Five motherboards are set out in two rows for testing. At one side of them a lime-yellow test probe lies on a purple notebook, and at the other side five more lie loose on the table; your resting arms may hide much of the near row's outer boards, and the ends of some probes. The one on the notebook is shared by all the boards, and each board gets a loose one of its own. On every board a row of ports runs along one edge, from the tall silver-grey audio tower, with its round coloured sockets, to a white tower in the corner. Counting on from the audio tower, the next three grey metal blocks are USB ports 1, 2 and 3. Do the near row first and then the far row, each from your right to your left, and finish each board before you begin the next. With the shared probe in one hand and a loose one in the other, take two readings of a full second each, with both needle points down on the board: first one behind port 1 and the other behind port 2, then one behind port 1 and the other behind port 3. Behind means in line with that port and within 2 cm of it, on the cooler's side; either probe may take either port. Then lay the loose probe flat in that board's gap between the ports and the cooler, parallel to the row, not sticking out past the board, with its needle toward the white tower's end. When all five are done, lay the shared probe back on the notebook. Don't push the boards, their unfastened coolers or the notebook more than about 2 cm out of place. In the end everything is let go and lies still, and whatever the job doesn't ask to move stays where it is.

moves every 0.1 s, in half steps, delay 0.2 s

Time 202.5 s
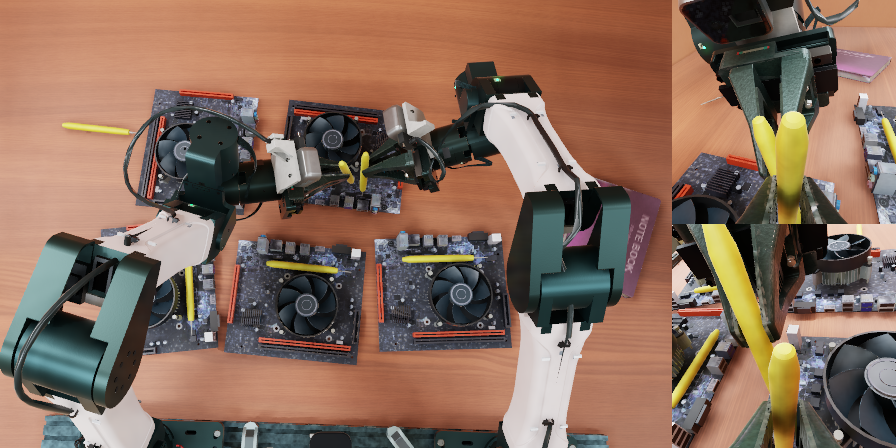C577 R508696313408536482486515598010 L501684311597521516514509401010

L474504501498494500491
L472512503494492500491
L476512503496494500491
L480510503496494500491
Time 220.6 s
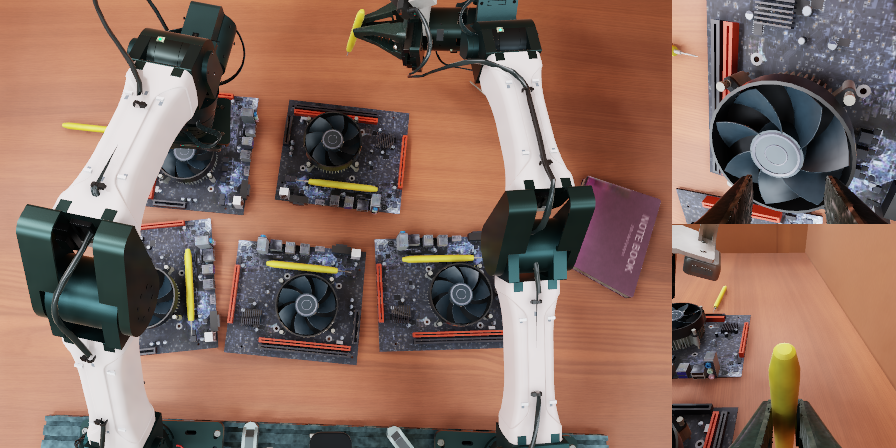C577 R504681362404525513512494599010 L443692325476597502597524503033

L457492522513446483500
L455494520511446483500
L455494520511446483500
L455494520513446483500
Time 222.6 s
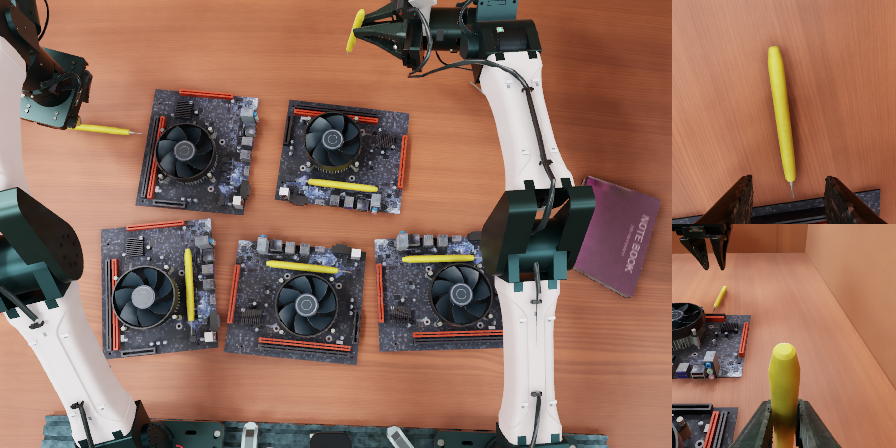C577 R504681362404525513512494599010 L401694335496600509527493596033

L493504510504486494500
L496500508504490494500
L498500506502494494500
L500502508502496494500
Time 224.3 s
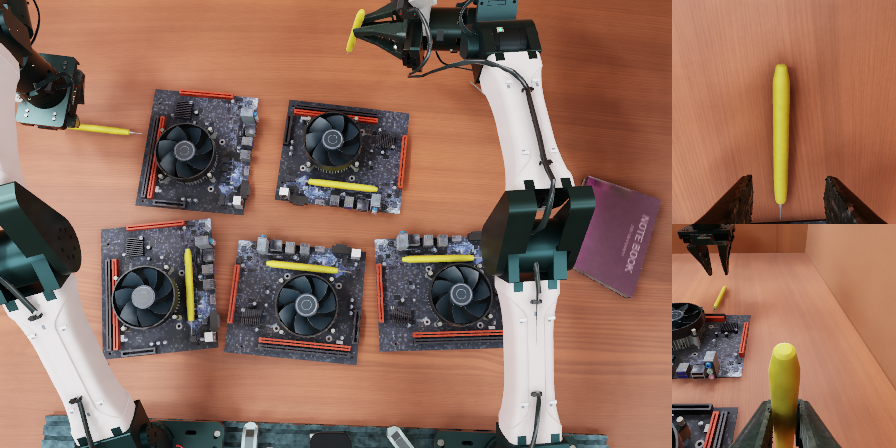C577 R504681362404525513512494599010 L399698336499600508515492598033

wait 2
L500506498498502500500
L500512498
L500530496494500498500
L500546492490500496500
L500544494492500496500
L500542496494500496500
L500532498496500498500
L500536500
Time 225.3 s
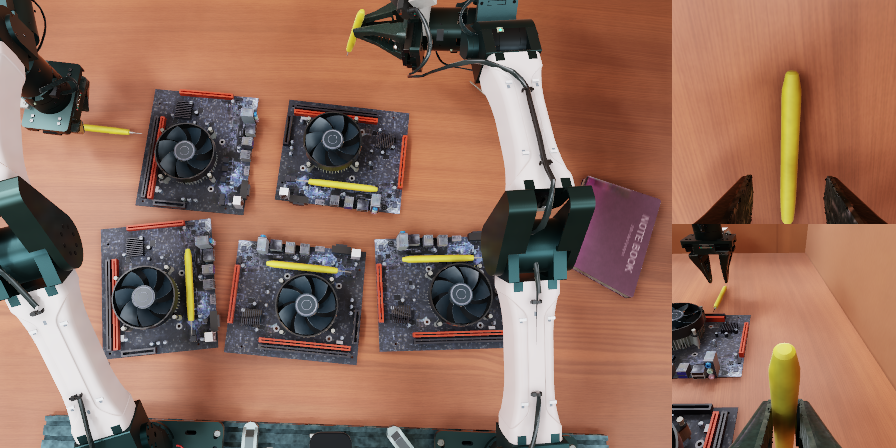C577 R504681362404525513512494599010 L398703335501600504515496599033

L502534498494502498500
L504534494494502498500
L502530496
L502526496496502498500
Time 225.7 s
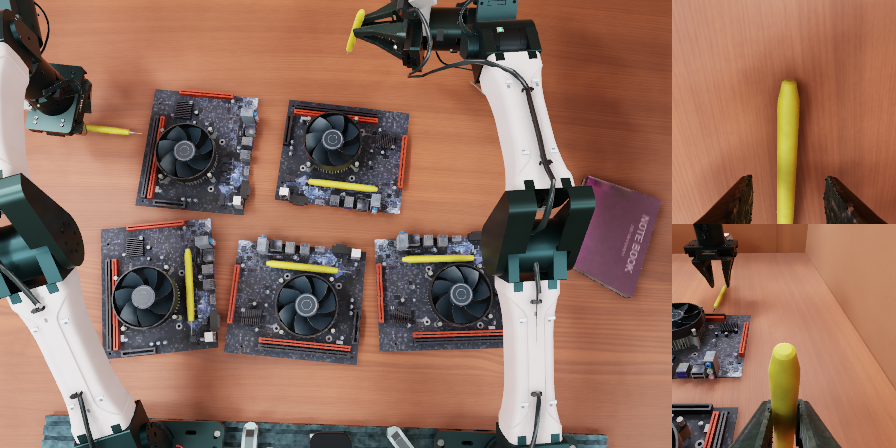C577 R504681362404525513512493599010 L398706336501600504515496599033

L504526494494502498500
L504530494494502498500
L502528496
L502520498
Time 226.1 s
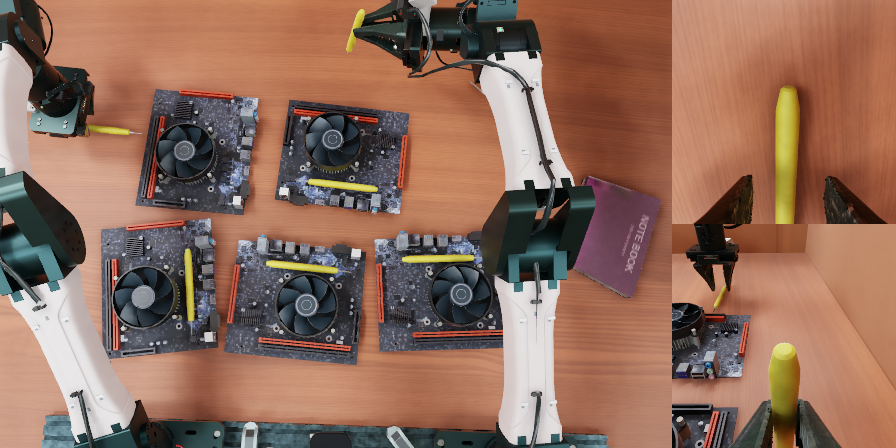C577 R504681362404525513512493599010 L398709336501600503515497599033

L502518498
L502518496
L502516496
L502516496
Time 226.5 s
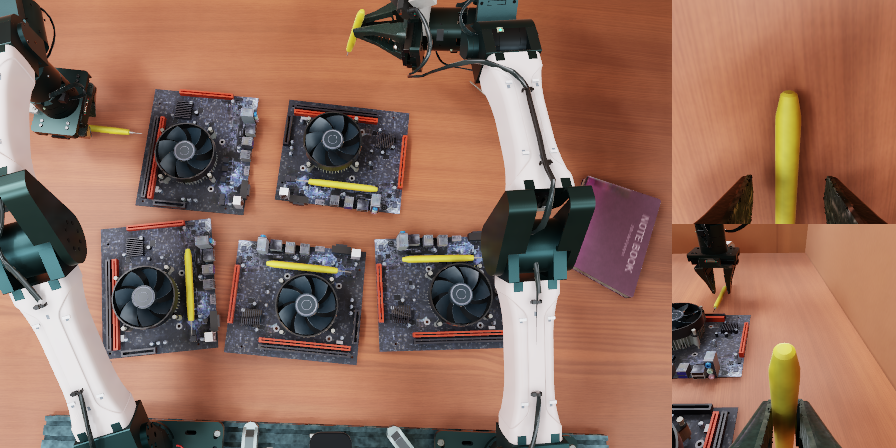C577 R504681362404525513512493599010 L398710336501600503515497599033

L502514498
L502514498
L502512498
L500506498
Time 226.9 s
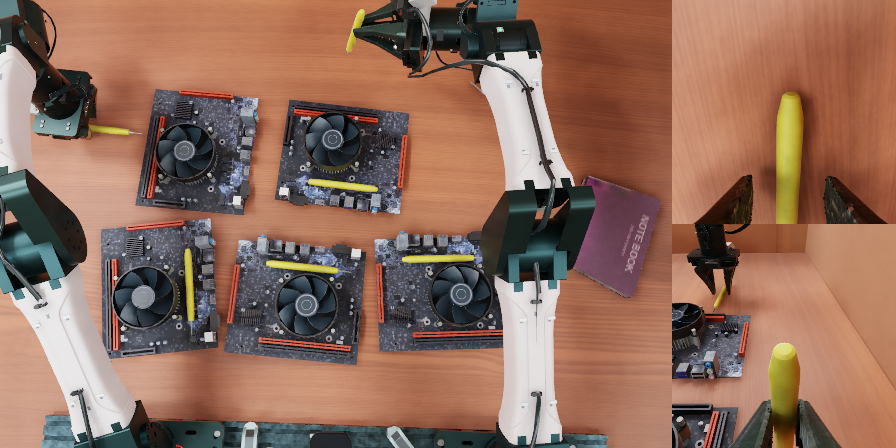C577 R504681362404525513512493599010 L398711336501600502515498599033

hold
hold
L500502498500500500467
L502502498500500500467
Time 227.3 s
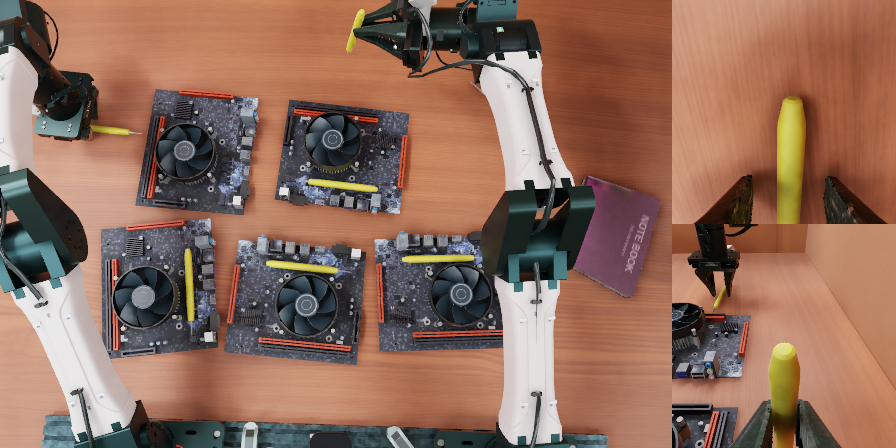C577 R504681362404525513512493599010 L398712336502600502515498599033

L502502496498500500489
L502500496498500500491
L502500496498500500491
L502500496498500500491
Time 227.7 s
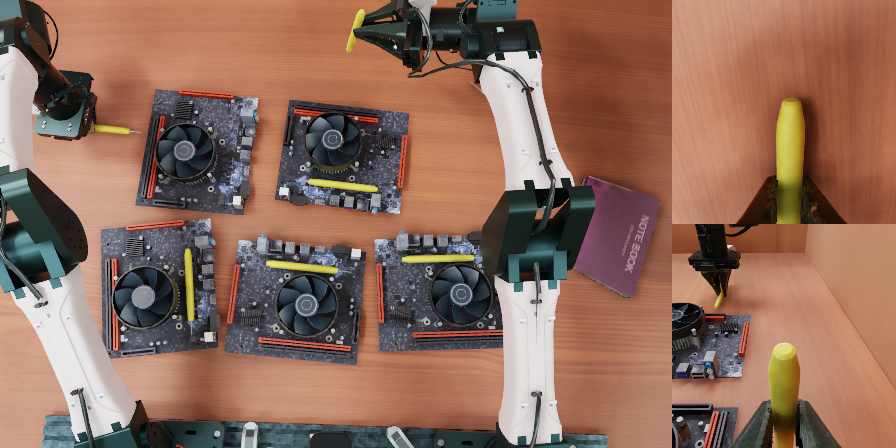C577 R504681362404525513512493599010 L398712336501600502515498599010

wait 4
L502482498502500500491
L504466496
L504448496506500502491
L502432498510500504491
L506408504516504509491
L509386512523510515491
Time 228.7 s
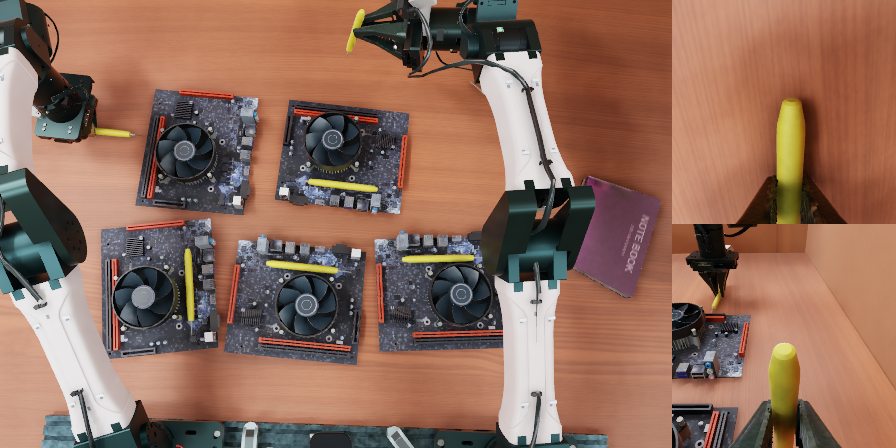C577 R504681362404525513512493599010 L399711334502600500515500599010

L515374513529516523491
L525374513530524531491
L532384506528528537491
L534394502526530541491
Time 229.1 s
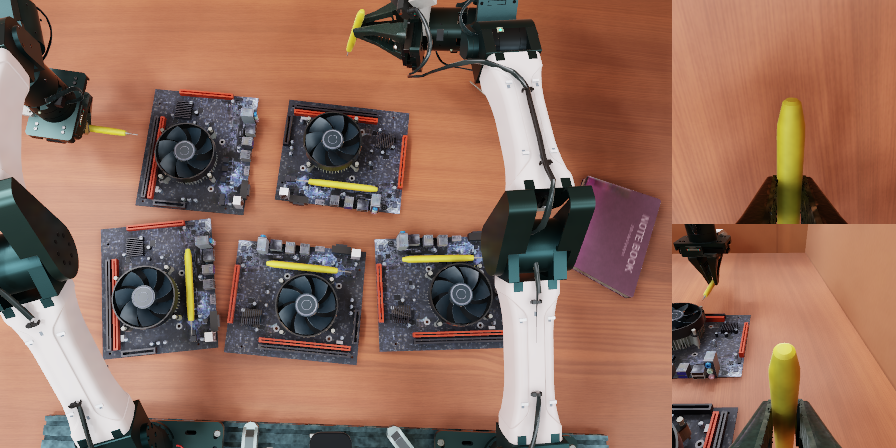C577 R504681362404525513512493599010 L401701333498600507519494598010

L530404499526530543491
L528408497526528545491
L528416497526526545491
L528422497528524545491
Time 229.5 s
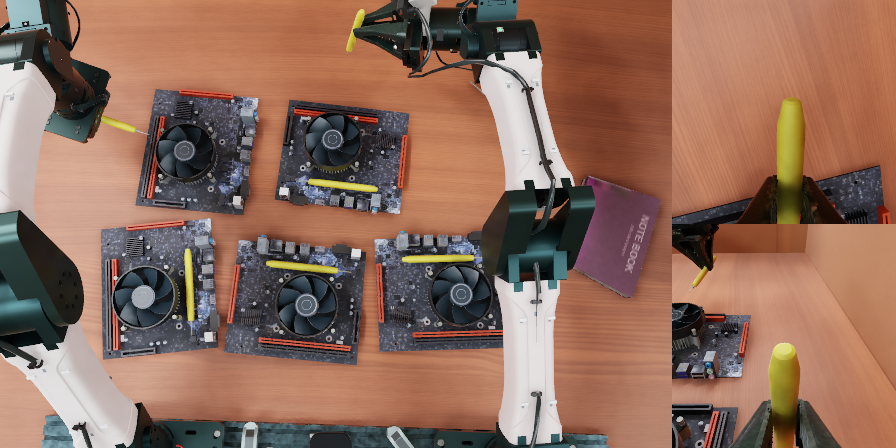C577 R504681362404525513512493599010 L408691333484596521537486592010

R494482492 L530430497528524545491
R487464487504498500491 L530432495528522547491
R473462479504494500491 L532434494528520547491
R461460476506492500491 L532436494530518547491
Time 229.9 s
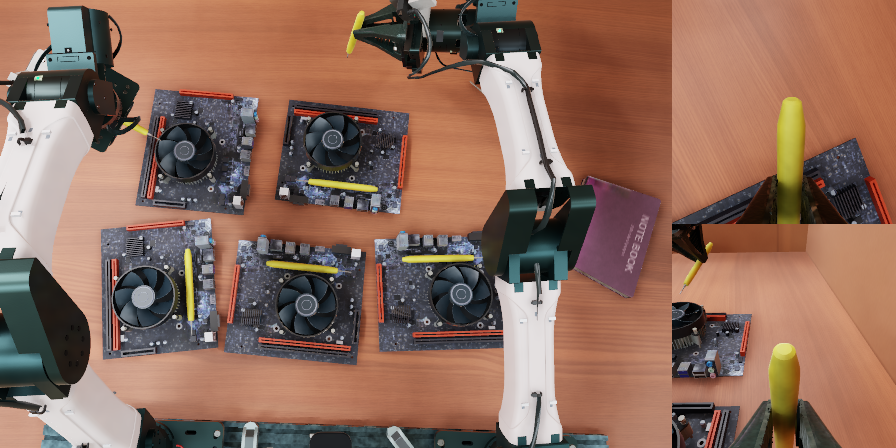C577 R504682361404525513512495599010 L416685332471588537553482583010

R438472465506486500491 L534436494532514546491
R422486458504484500491 L534434492532512546491
R416492454502482502491 L536434490532510546491
R418490454502482502491 L537434488534506546491
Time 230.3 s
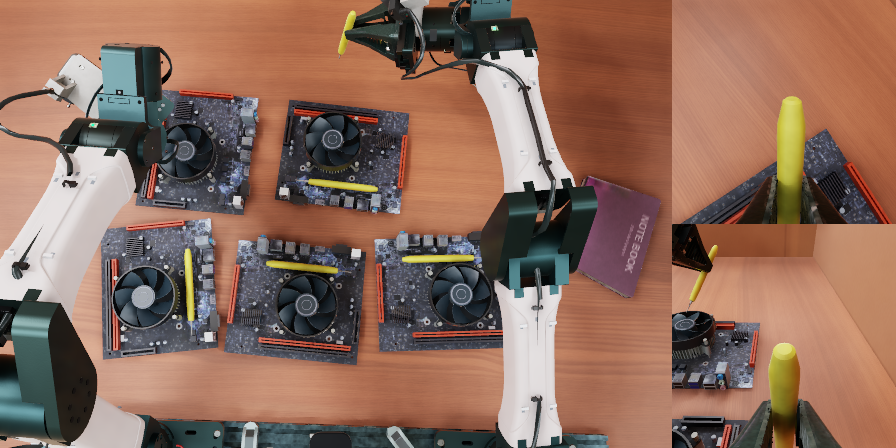C577 R499678358404525510508493599010 L424682331460574555566482573010

R422486458502484502491 L539450488532504546491
R424484460504484502491 L541466488528500545491
R424496462500484502491 L541468484528496543491
R424510464498484500491 L541468486530494539491
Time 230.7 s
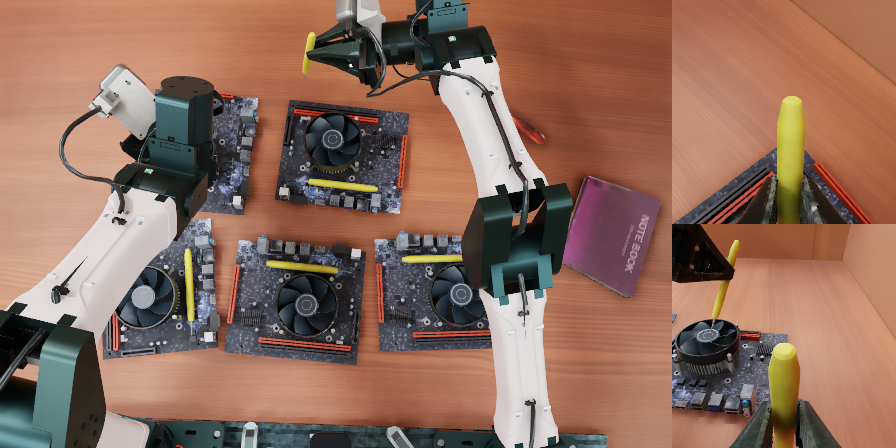C577 R486679351403525501499493600010 L434679330453553570575483564010

R447512475498488500491 L523478487518492531491
R445510477498488500491 L526480491517490527491
R439516473498488500491 L538468500527488523491
R430528469498486500491 L550482498527488521491
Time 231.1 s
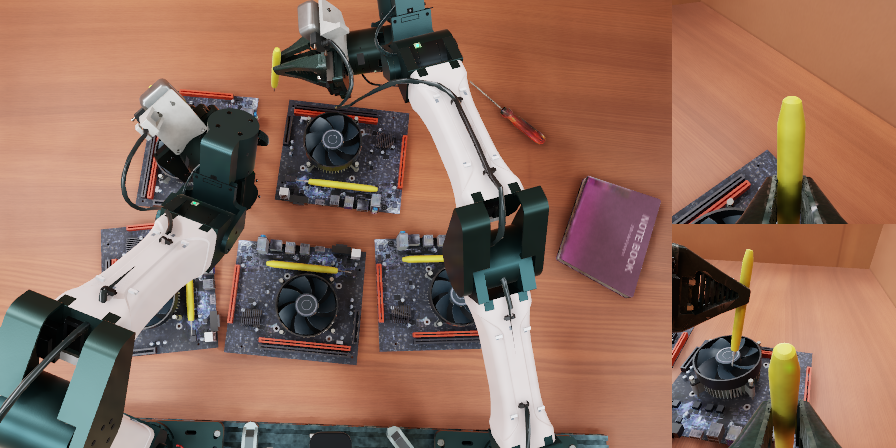C577 R476678345403525493491493599010 L442677329447533578579484560010

R424542464496484500491 L549506488521486521491
R445542479496488500491 L523512485509486518491
R463554488494492498491 L513522485503486514491
R476558493494496498491 L509520490506488510491
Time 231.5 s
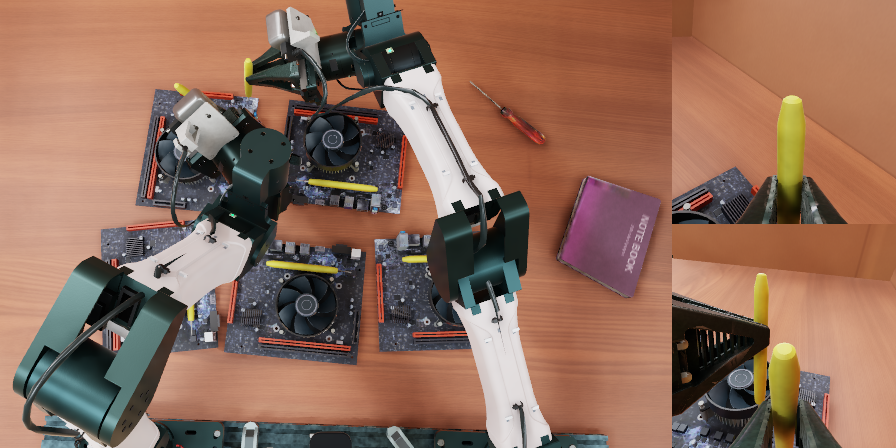C577 R466677340404525487484491598010 L451676330444515582579478558010

R480560495494496498491 L516522493508490508491
R484566495492496498491 L514528493500494508491
R486572495490496496491 L508522496498494506491
R486574495490496496491 L506514498
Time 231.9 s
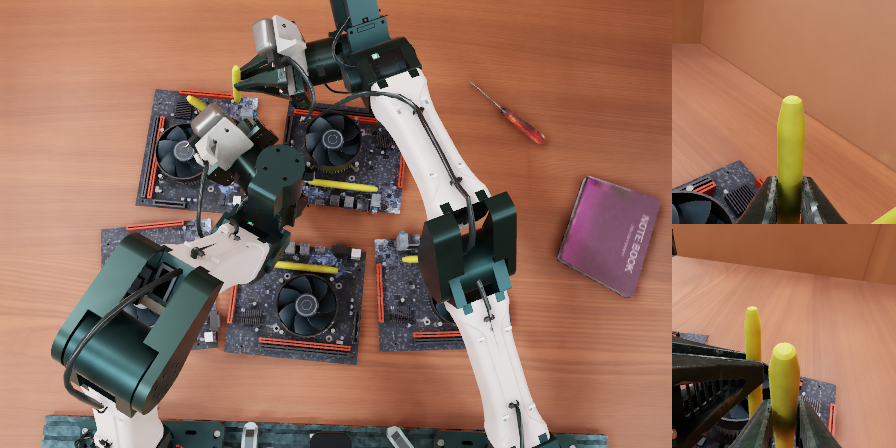C577 R463678339404524485482489598010 L453681329441510580577479560010

R488570495492498498491 L506510500
R488560495494498498491 L508510500
R490552491490498496491 L508504502
R490542493492498498491 L508504502
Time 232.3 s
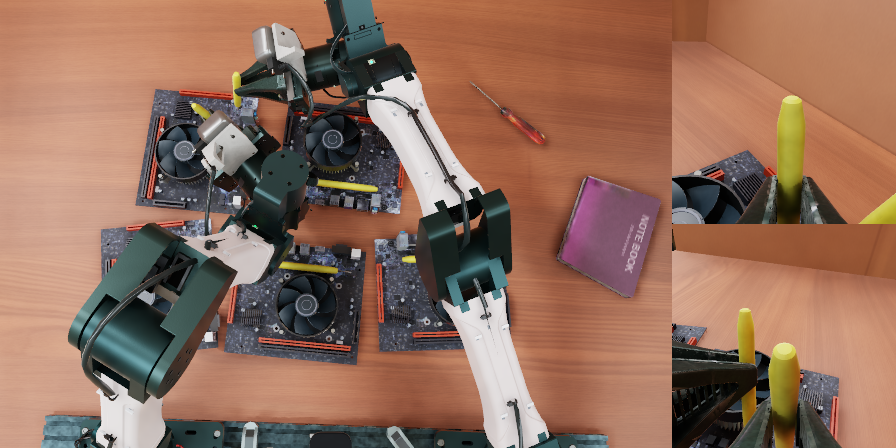C577 R462684339404524485482489598010 L453685328439510579577481561010

R490546493492498498491 L508504502
R490546491490498496491 L508502502
R490540491490498496491 L508498502
R490538493490498498491 L508492502
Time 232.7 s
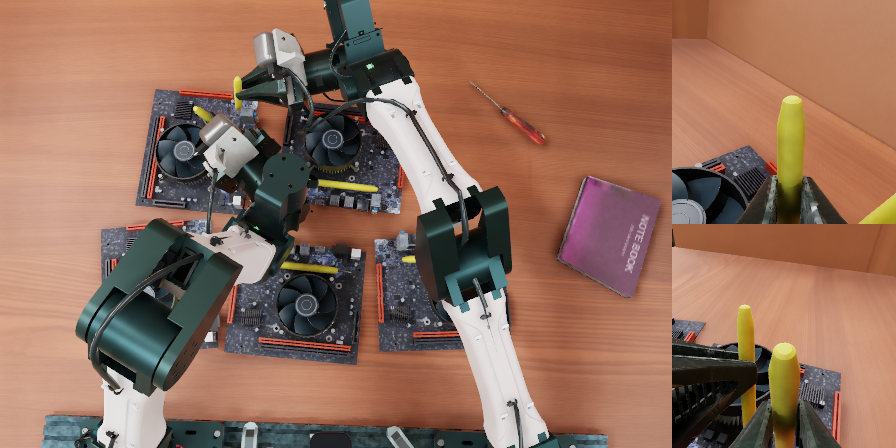C577 R462686339404524485482489598010 L453687328439510579577482561010

R490538493490498498491 L508492502
R492538492490498496491 L506492504
R492538490490498496491 L504492504
R492536492492498498491 L504492506
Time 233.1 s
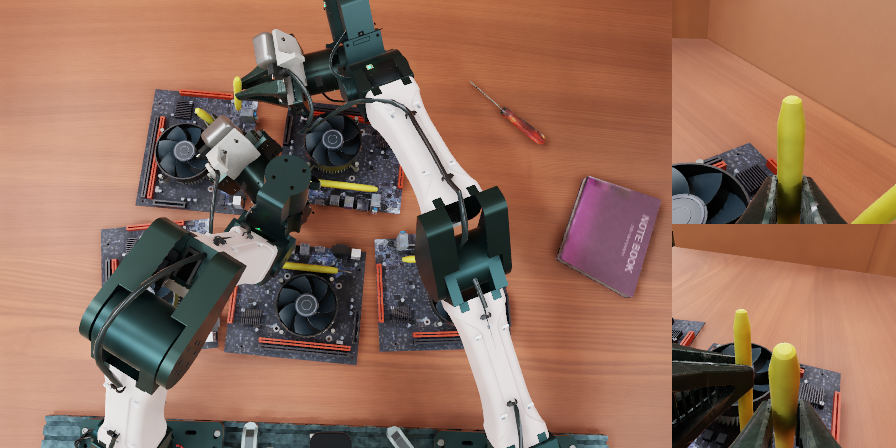C577 R462686339404524485482489598010 L454688328439509579577482562010

R494528496494498498491 L504492506
R498522498494500498491 L502494504
R500510500
R500492502
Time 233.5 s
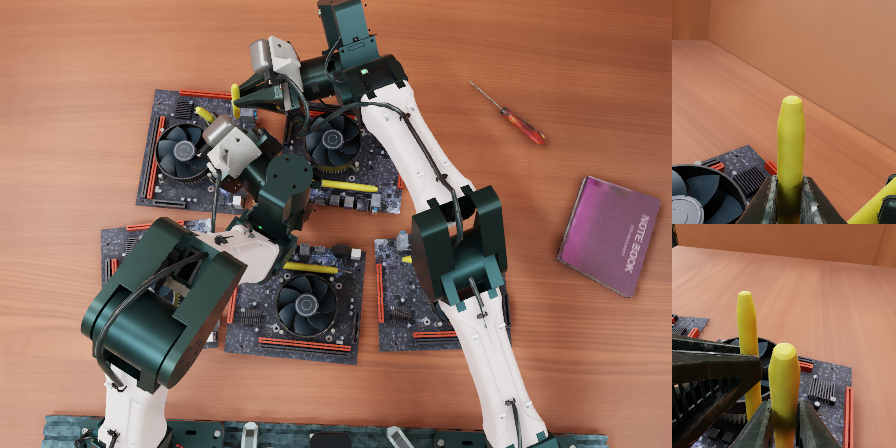C577 R461691338405525483481493598010 L454687328438509578576481562010

R502490502
R502490500
R502490500
R502490500
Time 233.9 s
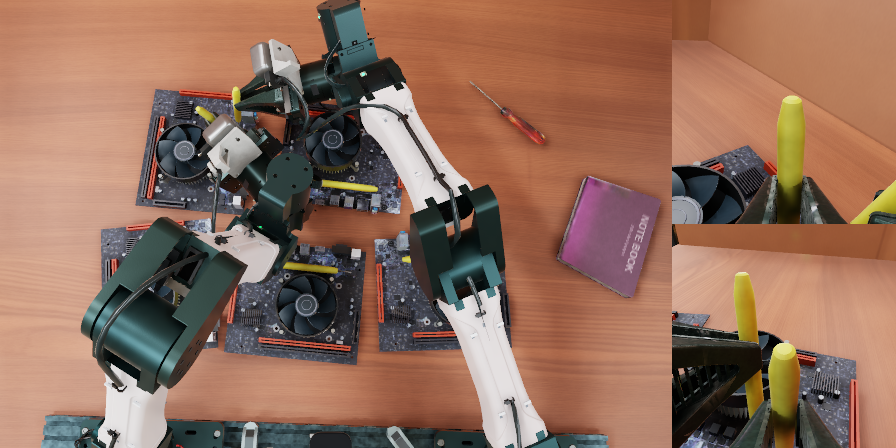C577 R461692338405525483481494598010 L454687328438509578576481562010

R502490500
R500488502
R500488502
R500486502
R500488502
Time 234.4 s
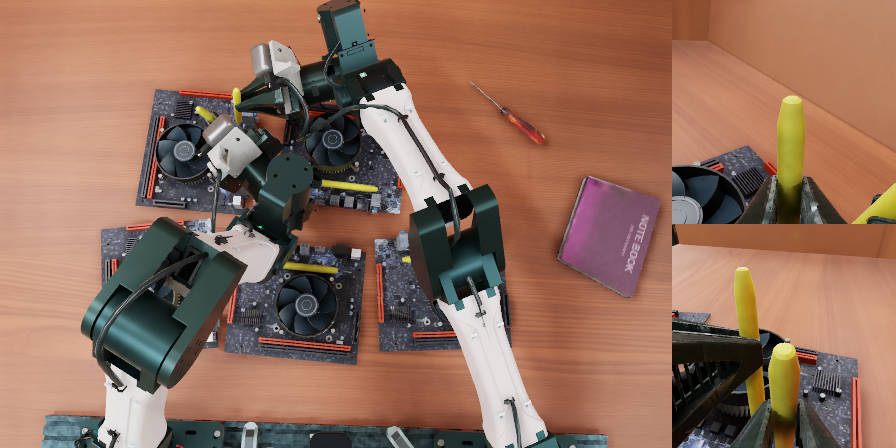C577 R461693338405525483481495598010 L454687328438509578576481562010

R500494500 L502508500
R498500498500498500491 L502516502
L502518500
R498502500 L500524498494500504491
R498504502 L500522498494500504491
R498512500502498500491 L500524498494500504491
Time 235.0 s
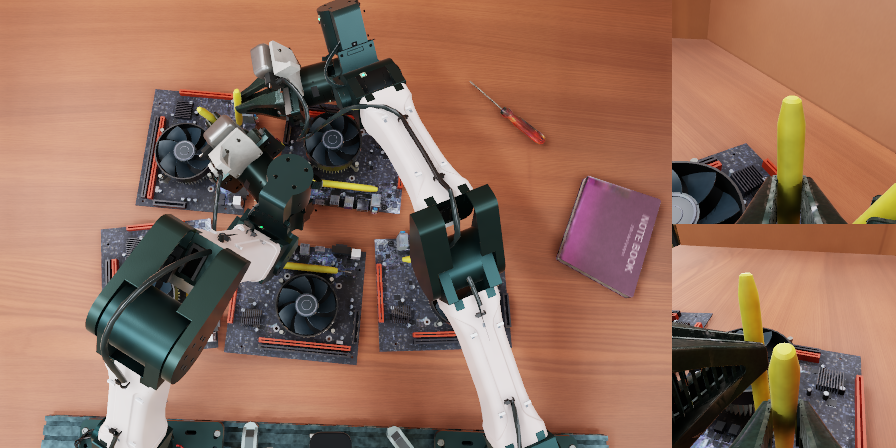C577 R461693337405525482481497598010 L455688328438508578576480562010

R498516500 L500522498494500502491
R498518500 L500520498
R498522502500498500491 L500520498496500502491
R498524500 L500518498
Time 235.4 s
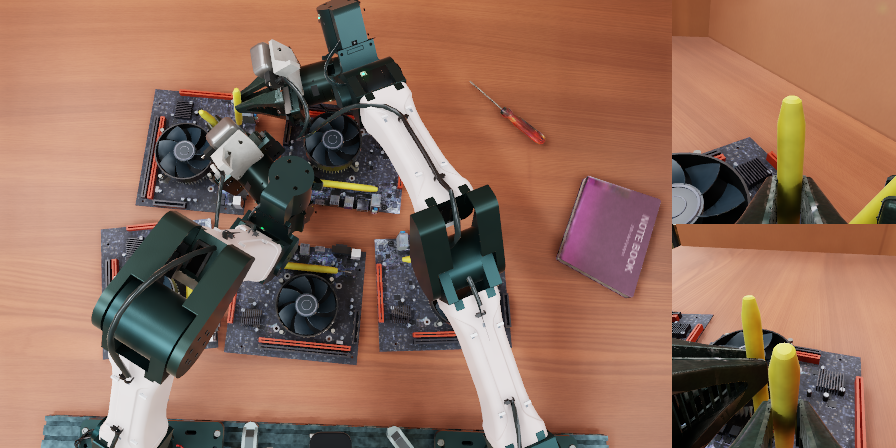C577 R461692337405525482481497598010 L455691328438509578576483562010

R498524502 L500514496
R498530500 L500512496
R498530500 L500512498
R498532500 L500512498
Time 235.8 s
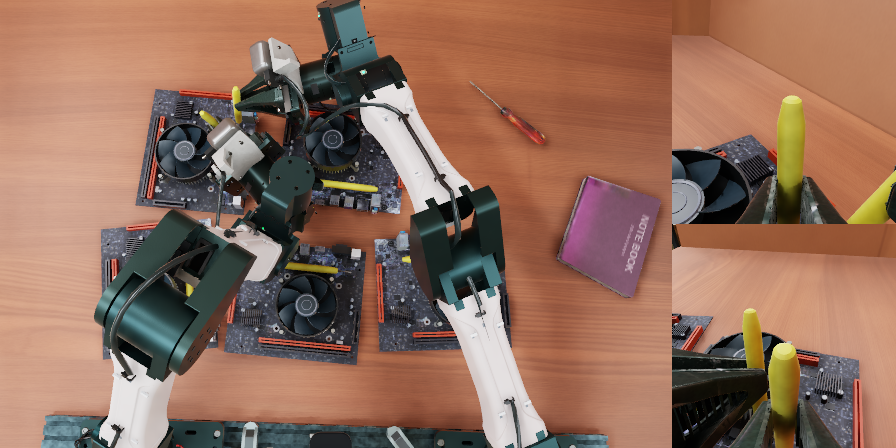C577 R461691337405525482481496598010 L455691328438509578576483562010

R498532500 L500512496
R498528498 L500510496
R498518498 L500510498
R498504498 L500510498
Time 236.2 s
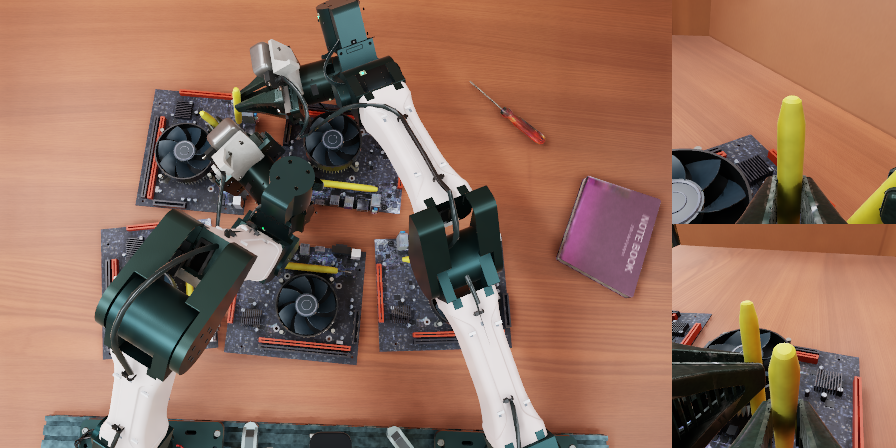C577 R461694338405525482481497598010 L455692328438509578576483563010

L500510498
L500510498
L500510498
L500510498
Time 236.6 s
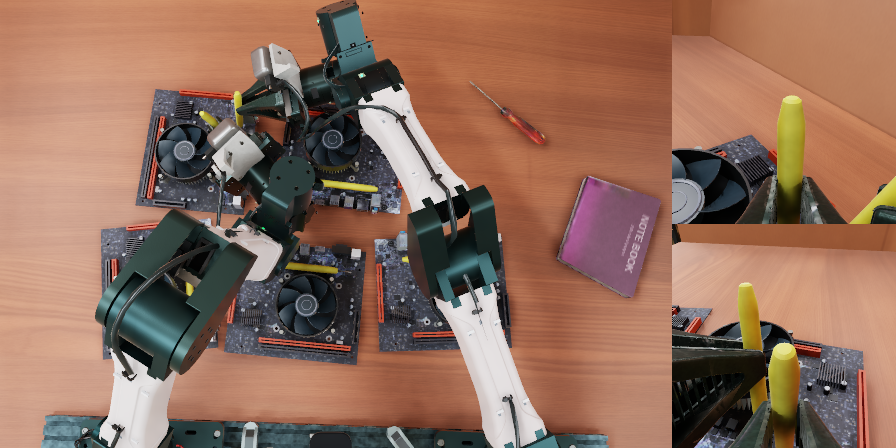C577 R461695337405526482480497598010 L455692328438509578576483563010

L500510498
L500508498
L498508498
L498508498
L498508498
L500508498
L500506498
L498506498
L498506498
L500506498
L498506498
L500506498
L500506498
L500506498
L500506498
L500506498
R500502500 L500506498
R500504500 L500506498
R500504500 L500504498
